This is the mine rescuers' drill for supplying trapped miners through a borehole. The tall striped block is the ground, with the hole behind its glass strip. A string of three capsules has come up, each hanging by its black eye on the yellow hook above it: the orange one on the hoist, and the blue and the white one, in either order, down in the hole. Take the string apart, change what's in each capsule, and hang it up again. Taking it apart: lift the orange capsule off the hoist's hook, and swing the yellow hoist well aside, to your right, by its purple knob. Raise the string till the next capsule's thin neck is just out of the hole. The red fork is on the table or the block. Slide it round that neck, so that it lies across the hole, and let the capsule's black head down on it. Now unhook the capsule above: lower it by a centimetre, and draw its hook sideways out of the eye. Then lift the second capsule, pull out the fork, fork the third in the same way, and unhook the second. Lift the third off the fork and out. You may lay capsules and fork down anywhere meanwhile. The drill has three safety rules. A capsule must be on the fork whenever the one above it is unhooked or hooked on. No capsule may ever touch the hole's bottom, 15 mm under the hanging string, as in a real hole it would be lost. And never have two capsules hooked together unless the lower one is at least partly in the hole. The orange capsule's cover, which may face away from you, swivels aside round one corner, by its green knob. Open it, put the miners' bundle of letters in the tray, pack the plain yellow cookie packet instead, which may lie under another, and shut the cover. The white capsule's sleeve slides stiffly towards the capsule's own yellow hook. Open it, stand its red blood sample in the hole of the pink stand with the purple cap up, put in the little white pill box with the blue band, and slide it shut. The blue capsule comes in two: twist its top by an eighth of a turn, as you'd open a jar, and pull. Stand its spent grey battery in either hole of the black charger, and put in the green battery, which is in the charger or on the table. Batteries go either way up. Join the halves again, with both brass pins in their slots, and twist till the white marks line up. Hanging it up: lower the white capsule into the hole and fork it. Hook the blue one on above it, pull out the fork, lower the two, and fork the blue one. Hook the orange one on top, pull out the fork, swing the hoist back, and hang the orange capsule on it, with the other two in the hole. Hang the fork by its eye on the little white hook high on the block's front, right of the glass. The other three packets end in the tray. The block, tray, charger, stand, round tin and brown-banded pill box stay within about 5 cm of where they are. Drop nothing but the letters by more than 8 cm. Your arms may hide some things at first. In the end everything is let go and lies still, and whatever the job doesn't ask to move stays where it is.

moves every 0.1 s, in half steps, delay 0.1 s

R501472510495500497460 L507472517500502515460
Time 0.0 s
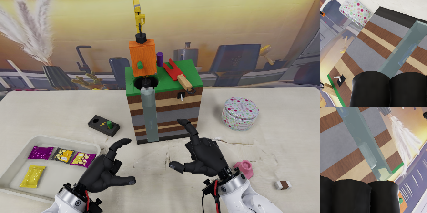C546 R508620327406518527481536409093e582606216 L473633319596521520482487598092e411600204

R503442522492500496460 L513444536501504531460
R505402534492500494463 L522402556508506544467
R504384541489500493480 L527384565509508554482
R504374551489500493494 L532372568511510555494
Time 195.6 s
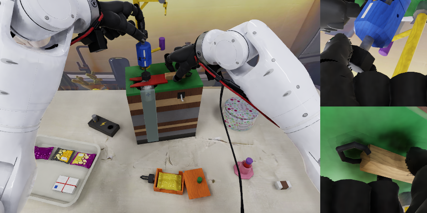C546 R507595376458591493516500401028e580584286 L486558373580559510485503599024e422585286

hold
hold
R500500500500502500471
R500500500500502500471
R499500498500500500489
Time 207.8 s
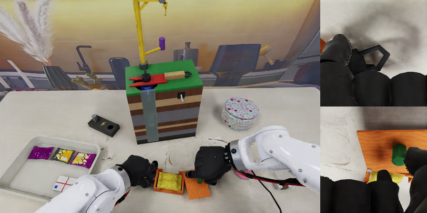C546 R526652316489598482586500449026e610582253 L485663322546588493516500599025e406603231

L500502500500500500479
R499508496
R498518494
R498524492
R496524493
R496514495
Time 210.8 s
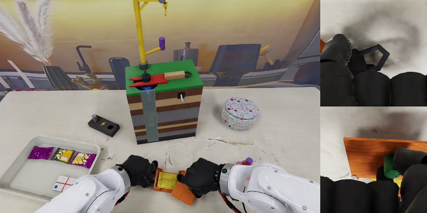C546 R516656310468593483548500412012e610586242 L485664322546588493515499599025e406603231

R461496496496534514493
R462496499496534514493
R461496504496534514493
R463496508498534513493
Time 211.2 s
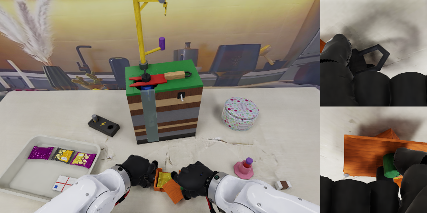C546 R509656311457589490523500403012e605592237 L485664322546588493515499599025e406603231

R466496513498536513493
R469496514498536513493
R475496514502526512493
R481496512503520510493
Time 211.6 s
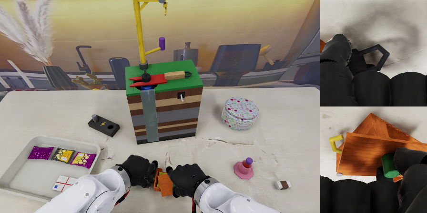C546 R504656313448585501498500400012e597599233 L485664322546588493515499599025e406603231

R487498511500516506493
R487498511500514506493
R489496512502514506493
R489496512502516506493
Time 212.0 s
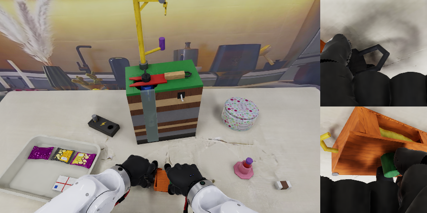C546 R501656316445583508486500401011e592603231 L485664322546588493515500599025e406603231

R489498512502514506493
R491498511502514506493
R494498506501508504493
R497498503
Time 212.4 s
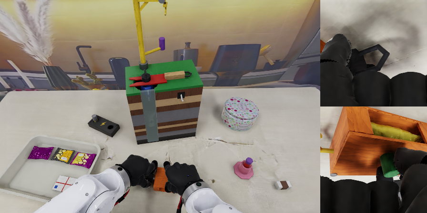C546 R500656317443581514476500403011e588605229 L485664322546589493515499599025e406603231

R497496503 L503500497
R497496503 L503500497
R497498503
R497498503
R497496503
R499496503
R499498503
R497498503
R497496503
R499496503
R499498503
R497498503500500500521
R497496503500500500521
R499496503500500500512
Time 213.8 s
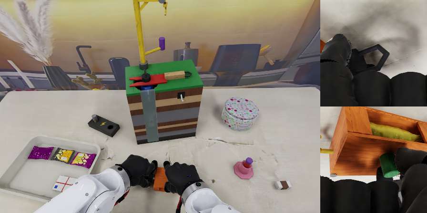C546 R500656318443581514476500403019e587605229 L485664322546588493516500599025e406603231

L494498506
L494498506
L494498506
L494498506
R514478498 L494498506
R528456495 L494500506
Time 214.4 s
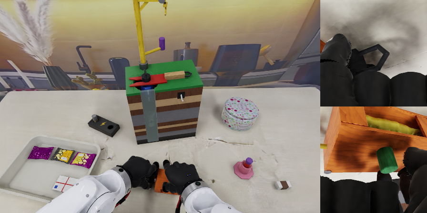C546 R500655318443581514476500403025e588605229 L486664321546588492516500599025e406603231

R526430511504494505500 L495500506
R519414526507488510500 L497500505
R514396546512484513500 L497472505
R509388556513482515500 L497446505
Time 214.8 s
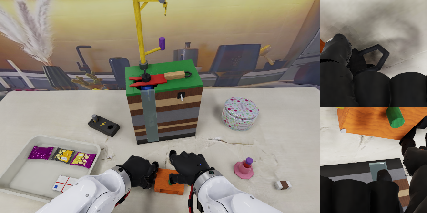C546 R504641320439578512482501402025e596600230 L485663321546589492516501599025e405603231

R509384562513480515500 L500412515516500512490
R509384562515480514500 L502394520528500523490
R511386568515480514500 L512372524538502528490
R511388568515480514500 L510364524544502532490
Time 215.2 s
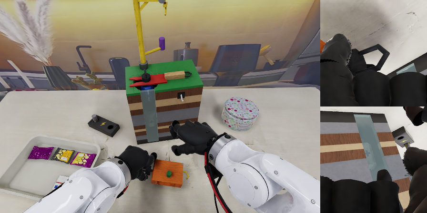C546 R505618331428569508497508400025e601596238 L483647324533594504515491598025e403602233

R514392577516478516500 L512362526544506534490
R513398580516476518500 L513364527542508535490
R517408593517474522500 L515364539541514537490
R516414598518472524500 L516368545539520538490
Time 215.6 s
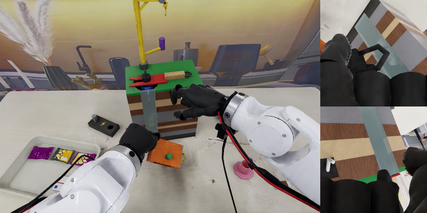C546 R506597346419559500514519403025e600593250 L483621329507595532525467591025e404601242

R518430603518472524500 L515370554537524539490e514488577
R515438602518472524500 L514374558534528542490e513478580
R513460580512480517500 L513374567532530542490
R510470558508486512500 L511374574530532541490
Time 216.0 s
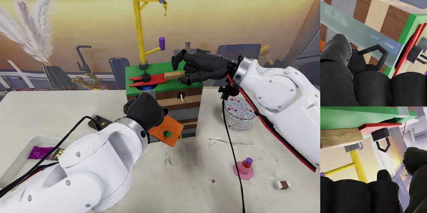C546 R509582364412545488530535411025e593592268 L486597340488583554553460575025e406597258

R503488529504492505500 L510380579528536542490
R502498512 L508384579526536544490
L506386580525536545490
R497502497 L509386581524536543490
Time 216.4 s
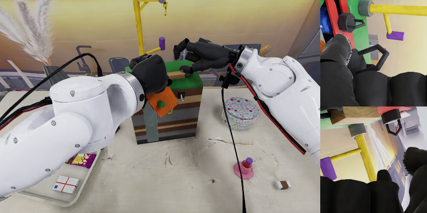C546 R510580370411542485532538413025e589589275 L489575354481567571582471549025e404584274

R497502497 L507386582522536543490
L508390579522536543490
L504416566518528536490e483378539
L502446552513522529490e483390524
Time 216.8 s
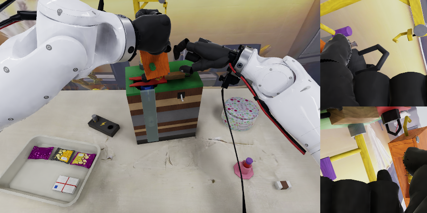C546 R510580369411542485532538413025e589589275 L492555370485550585597493522025e402565286

L499490530509512516490
L497524509502502506490
L502528499
L504508499e496490499
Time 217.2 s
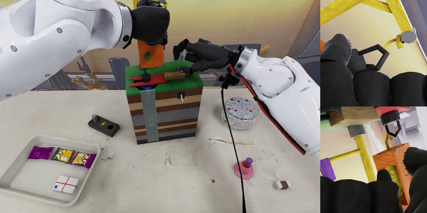C546 R510580369411542485533538413025e589589275 L491554375486545588599502515025e399554288

L502496499e496488499
L500494500
L502496499
L502496499
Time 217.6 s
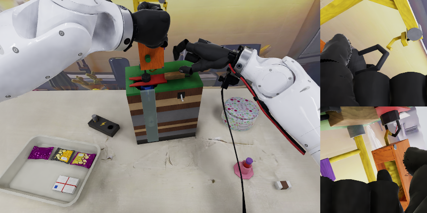C546 R510580369411542485533538414025e589589275 L491554375486546588599502515025e399553288

L502494499
L502494499
L502494499
L502494499
L502494499
L502496499
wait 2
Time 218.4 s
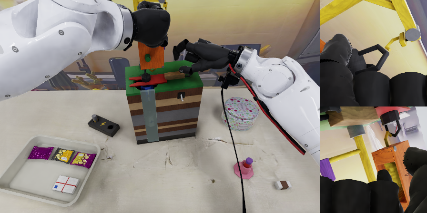C546 R510580369411542485533538414025e589589275 L491554375486545588599502515025e399553288

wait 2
L496508499499500498490
L489514499498498494490
L480514498
L476506497
L474500498e476480484
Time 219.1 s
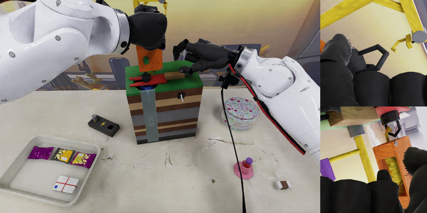C546 R510580369411542485533538414025e589589275 L490556375486546588599500515025e397554286

L474502498e476478484
L483492499
L493484498
L497478499
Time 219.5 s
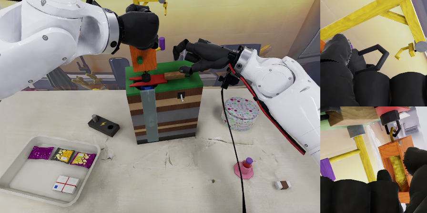C546 R510580369411542485533538414026e589589275 L485555374486546588599500515025e394551284

L498474501
L498482501e498482501
L499490503e497484499
L495498504
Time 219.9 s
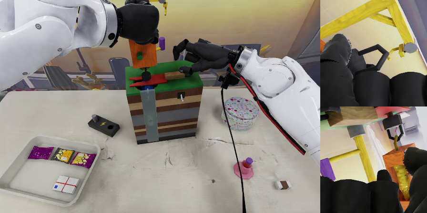C546 R510580369411542485533538414026e589589275 L486551374487546588599500515025e394549284

L497500503
L497496503
L496496501
L496498501
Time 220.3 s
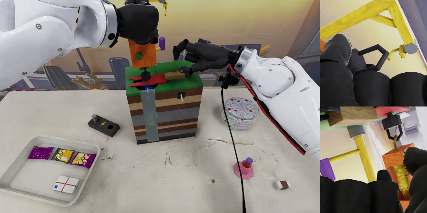C546 R510580369411542485533538414026e589589275 L485551374487546588599500515025e393548284

L496498501
L499498503
L499498503
hold
L496498501
L496498501
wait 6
R500506506496506487505
R499512511492512475505
R500512513492518461500
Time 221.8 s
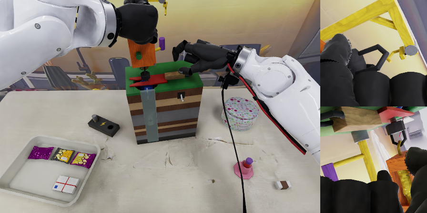C546 R510582370413547486532534411028e590589275 L485551374486546588599500515025e393548284

R500516515489520451500
R498512513488520449500
R497514516488520449500
R496514514489520453500
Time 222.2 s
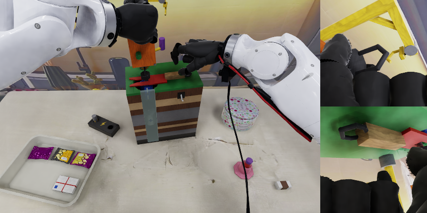C546 R510587374433574493526514404029e591583279 L485551374486546588599500515025e393548284

R494512514490518455500
R490518509492512467500
R487520506495510478500
R488532502496506489500
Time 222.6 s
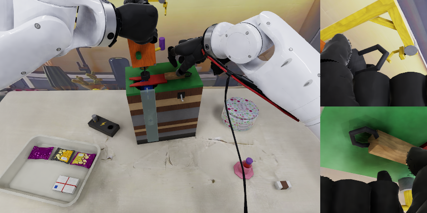C546 R509591376455589494516502401029e588578286 L485551374486546588599500515025e393548284

R484532497
R494520500
R500510500
R501500502
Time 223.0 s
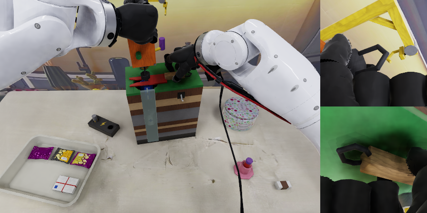C546 R507596376458591493515500401029e586578287 L485551374486546588599500515025e393548284

hold
hold
R503498501500500500470
R503498501500500500470
R500500500500500500490
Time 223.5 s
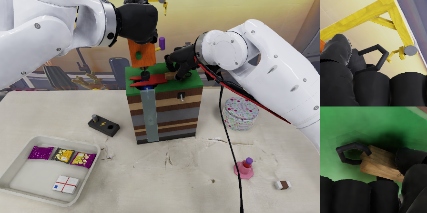C546 R507596376458591494515500401015e586578287 L485551374486546588599500515025e393548284

R500500500500500500490
R502500499500500500490
R502500499
R500500500
hold
R502500499
R526498504
R550496507
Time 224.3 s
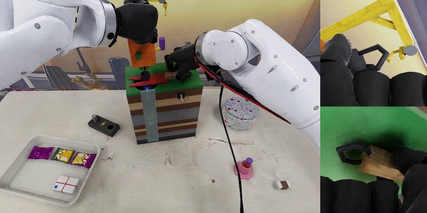C546 R507596376458591493516500401015e587578286 L485551374486546588599500515025e393548284

R575498512
R582498514
R575480512
R564462509 Le497482499
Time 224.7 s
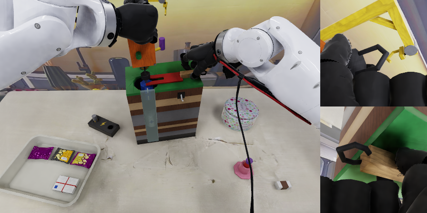C546 R521595378458591493516500401015e593577283 L485551374486546588599500515025e393548284

R523464472519482494490 Le497480499
R490478436536464489490
R470500411538454488490
R471508408538454488490
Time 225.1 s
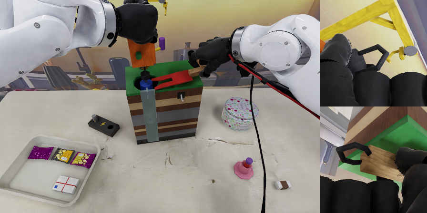C546 R524590370463593502533515407015e601575276 L485551374486546588599500515025e393546283

R474514416539456485490 L502510499
R473516422541458483490 L503520497
R478522436542460480490 L503528495
R481528447541462477490 L501528496
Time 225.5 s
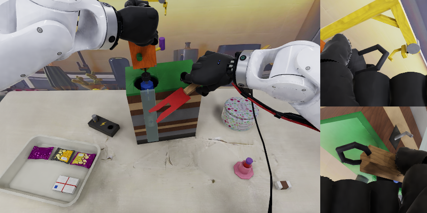C546 R519592355471593521562536430015e609575265 L485553374487546588599499515025e392546283

R486534462540464475490 L501516497e497494499
R487536473542466474490 L499508498e500490500
R491542484543470472490
R491544492543472472490
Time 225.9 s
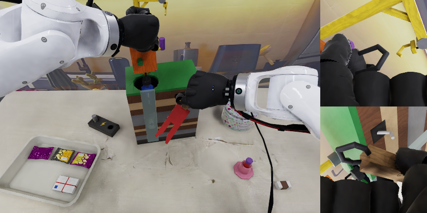C546 R516598349480587545584539462015e612574261 L485556373486546588599500515025e392546283

R494546502543474472490
R499550509545476469490
R500550513545478469490
R498548513545478469490
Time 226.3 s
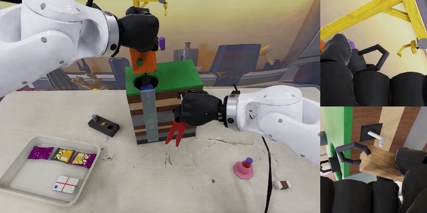C546 R515608350487570570596526491015e612575260 L485556373486546588599500515025e392546283

R498546513543478472490
R498544513542478472490
R499534511531484478490
R498524507519490488490
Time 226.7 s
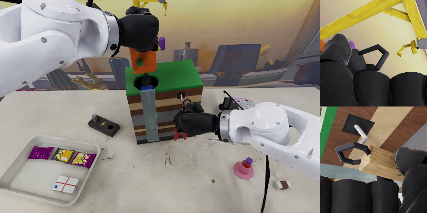C546 R515617353487548587599505512015e611575261 L485556373486546588599500515025e392546283

R499508504511496494490
hold
hold
hold
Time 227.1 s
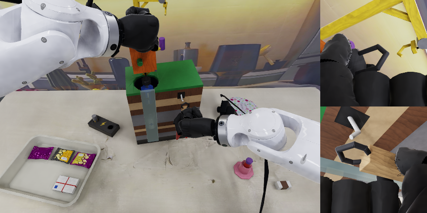C546 R514619353486542590599500515015e610576262 L485556373486546588599500515025e392546283

hold
R497500511500502500490
R493502523499504498490
R492502528
R496500526
R499504523
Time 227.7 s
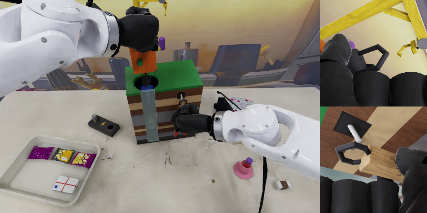C546 R513619357488542590599499514015e608577265 L485556373486546588599500515025e392546283

R498508520
R499512511
R499516503
R500512500
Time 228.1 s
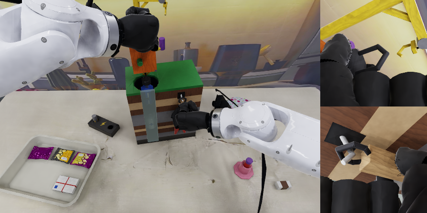C546 R513620360489542590599499513015e606578266 L485556373486546588599500515025e392546283

R499506498
hold
hold
R500502500498500501524 L502498499498498501490
R500502500498500501524 L501496497
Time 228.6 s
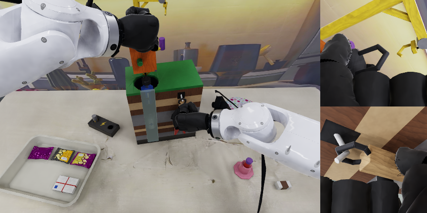C546 R513621360488542590599499513016e606579266 L485556373486547587599500516025e392546283

R500502500500500500515 L501496497
hold
R501490477
R505478455
